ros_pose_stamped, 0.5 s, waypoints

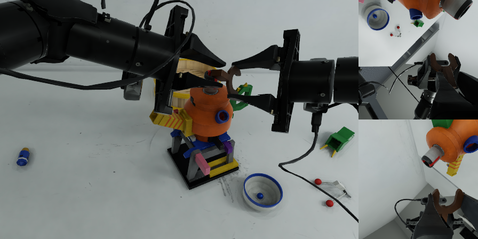R 354 -79 288, 48 81 -33, -70 13 -70, 46. L 341 -35 311, 21 -89 -40, 70 -15 70, 27. Camera 14 19 515, 74 -1 -67, 0 -100 1
right_pose: {position: {x: 0.3539, y: -0.0793, z: 0.2882}, orientation: {x: -0.655, y: 0.485, z: 0.059, w: 0.576}}
right_gripper: {position: 0.0457}
left_pose: {position: {x: 0.3408, y: -0.0349, z: 0.3107}, orientation: {x: 0.747, y: 0.379, z: -0.128, w: 0.531}}
left_gripper: {position: 0.0267}

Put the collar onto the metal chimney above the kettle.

right_pose: {position: {x: 0.3540, y: -0.0793, z: 0.2885}, orientation: {x: -0.655, y: 0.485, z: 0.059, w: 0.577}}
right_gripper: {position: 0.0344}
left_pose: {position: {x: 0.3412, y: -0.0352, z: 0.3110}, orientation: {x: 0.746, y: 0.380, z: -0.129, w: 0.531}}
left_gripper: {position: 0.0000}
